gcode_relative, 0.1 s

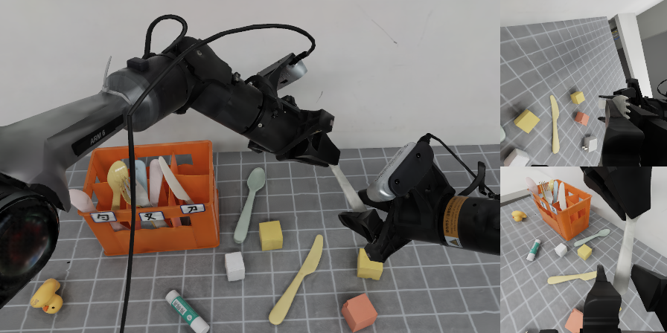R 354 -99 154, 53 61 -59, 76 -66 0, 42. L 398 -59 212, -2 -78 -63, -45 -56 70, 8. Camera 26 31 621, 66 2 -75, 0 -100 -3

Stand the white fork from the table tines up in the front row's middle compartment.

T1 G91 G1 X-2.9 Y-3.1 Z3.2 A0.0 B0.0 C0.0 S42.1
T2 G91 G1 X1.9 Y3.1 Z-0.1 A0.2 B0.0 C0.0 S0.0
